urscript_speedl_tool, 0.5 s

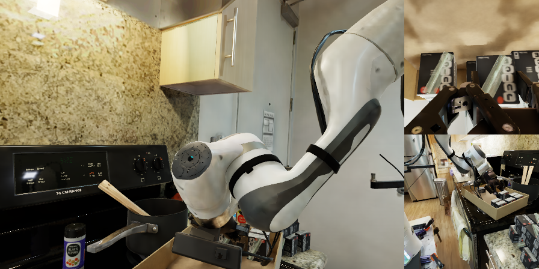R 73 264 634, 26 65 71, -93 -3 37, 48. Camera 325, 0 0 100, 100 -5 0

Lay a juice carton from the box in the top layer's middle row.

speedl(in_tool([-0.233, -0.022, -0.034, 0.25, 0.75, 0.16]), a=5)
rq_move(149)
